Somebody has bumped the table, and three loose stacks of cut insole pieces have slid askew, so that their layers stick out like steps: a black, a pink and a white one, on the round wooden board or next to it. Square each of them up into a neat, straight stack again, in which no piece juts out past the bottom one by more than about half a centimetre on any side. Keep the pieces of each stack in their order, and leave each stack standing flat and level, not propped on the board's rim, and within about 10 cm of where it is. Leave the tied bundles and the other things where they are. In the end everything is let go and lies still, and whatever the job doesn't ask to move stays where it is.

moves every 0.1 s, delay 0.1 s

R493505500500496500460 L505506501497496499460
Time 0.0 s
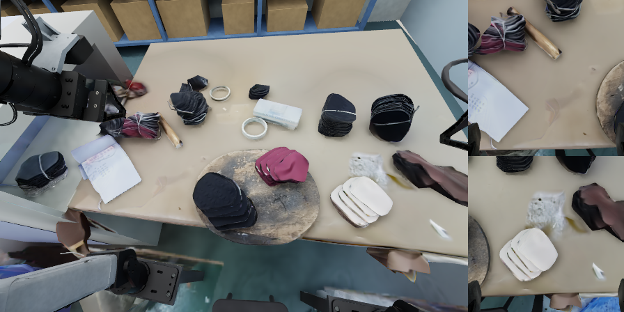C558 R589564292509589545599498485098 L428560319507586550598503481098

R486510500500491500460 L509511502494492498460
R476518500501485500460 L515520503490485496460
R467519501503480500477 L518526503487480495473
R461519499503477500488 L520529503485476494484
R460519499503476501500 L519529503485473494500
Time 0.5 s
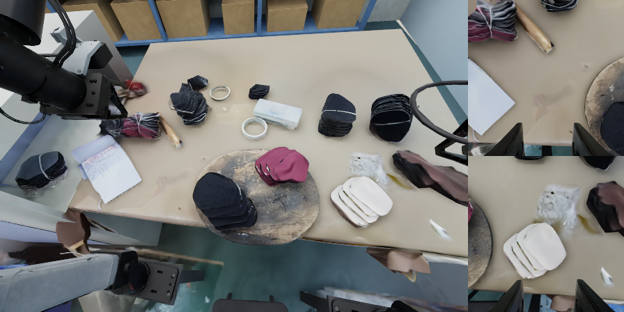C558 R581572293502590544600498501037 L435567321505592540600497493033

R460521500503476501500 L519529504485472494500
R460521500503476501500 L519529503485472494500
R460521500503475501500 L521528502485472494500
R460521500503475502500 L522527502485472495500
R460520501503475502500 L524525500486472495500
